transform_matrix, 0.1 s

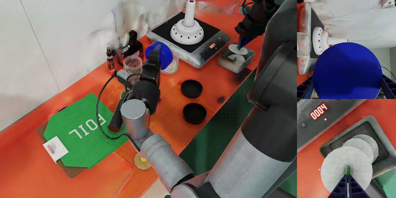R 224 -383 115, 25 -5 -97, -65 -75 -13, 5. L 396 -8 222, 42 -91 0, 0 0 100, 96. Camera 42 528 772, 38 -51 -77, -80 -59 0
right matrix: 0.721 -0.645 0.251 0.224 -0.657 -0.753 -0.047 -0.383 0.219 -0.131 -0.967 0.115; gripper: 0.005
left matrix: 0.908 0.000 0.420 0.396 0.420 -0.002 -0.908 -0.008 0.001 1.000 -0.002 0.222; gripper: 0.096

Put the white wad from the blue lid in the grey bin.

right matrix: 0.717 -0.643 0.268 0.226 -0.601 -0.766 -0.229 -0.407 0.352 0.003 -0.936 0.096; gripper: 0.000
left matrix: 0.908 0.000 0.418 0.396 0.418 -0.003 -0.908 -0.008 0.001 1.000 -0.002 0.222; gripper: 0.079
